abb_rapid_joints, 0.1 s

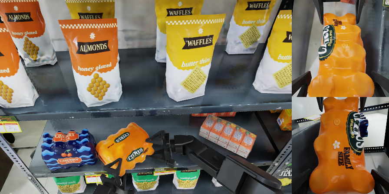R joints -46 19 66 -53 40 -8 -54, 509 8 80, 6 99 -14, 16 13 98, 88. L joints -1 -26 -29 100 -58 -1 -5, 421 127 79, 90 -43 -9, -16 -11 -98, 88. Camera -14 29 869, 73 -1 -68, -4 -100 -2
T_ROB_R: MoveAbsJ [-45.5,18.9,66.4,-53.0,39.5,-7.7,-54.1], vmax, fine, tool0;
T_ROB_R: g_MoveTo 88.4;
T_ROB_L: MoveAbsJ [-1.1,-26.2,-28.9,99.7,-57.8,-0.5,-4.7], vmax, fine, tool0;
T_ROB_L: g_MoveTo 87.7;

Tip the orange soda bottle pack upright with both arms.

T_ROB_R: MoveAbsJ [-47.3,19.6,66.4,-56.2,38.7,-0.7,-53.2], vmax, fine, tool0;
T_ROB_R: g_MoveTo 59.8;
T_ROB_L: MoveAbsJ [-0.4,-26.6,-27.7,102.7,-52.8,-5.7,-5.8], vmax, fine, tool0;
T_ROB_L: g_MoveTo 60.2;
